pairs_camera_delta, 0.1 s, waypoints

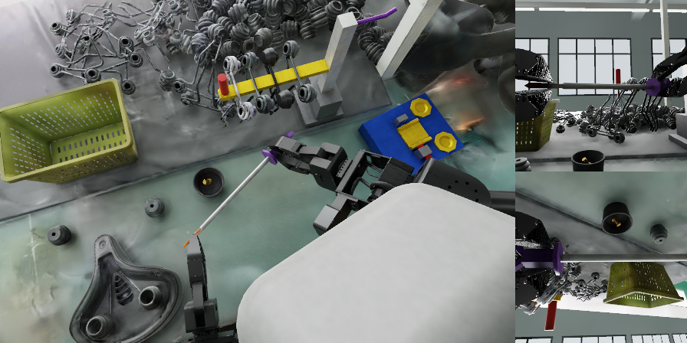R 35 -47 735, -74 -28 60, -38 -57 -73, 24. L -125 137 680, -15 -96 23, -4 24 97, 7. Camera 894, 0 -29 -96

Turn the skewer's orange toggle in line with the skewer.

R: position x=+0 y=+0 z=+0 rotation rx=+0.6 ry=+0.3 rz=-0.3 grip=-24 | L: position x=-1 y=+1 z=-1 rotation rx=+0.0 ry=-0.3 rz=+0.2 grip=+23
